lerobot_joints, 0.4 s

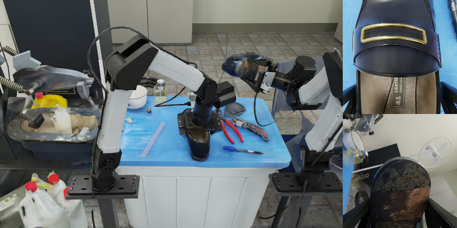R joints 1 77 22 64 -57 -67, 311 -164 241, 53 84 9, 17 -21 96, 64. L joints -65 106 71 -48 -20 -71, 199 11 53, 35 4 -94, 11 -99 0, 97. Camera -613 120 702, 82 -2 -57, -2 -100 0
{"right_j1.pos": 1.0, "right_j2.pos": 76.6, "right_j3.pos": 21.5, "right_j4.pos": 64.3, "right_j5.pos": -56.7, "right_j6.pos": -67.2, "right_grip.pos": 66, "left_j1.pos": -65.3, "left_j2.pos": 106.2, "left_j3.pos": 70.5, "left_j4.pos": -47.7, "left_j5.pos": -19.6, "left_j6.pos": -70.5, "left_grip.pos": 99}

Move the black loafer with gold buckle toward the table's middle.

{"right_j1.pos": 1.0, "right_j2.pos": 76.6, "right_j3.pos": 21.5, "right_j4.pos": 64.3, "right_j5.pos": -56.7, "right_j6.pos": -67.2, "right_grip.pos": 25, "left_j1.pos": -66.9, "left_j2.pos": 96.6, "left_j3.pos": 78.4, "left_j4.pos": -68.2, "left_j5.pos": -20.1, "left_j6.pos": -68.4, "left_grip.pos": 92}
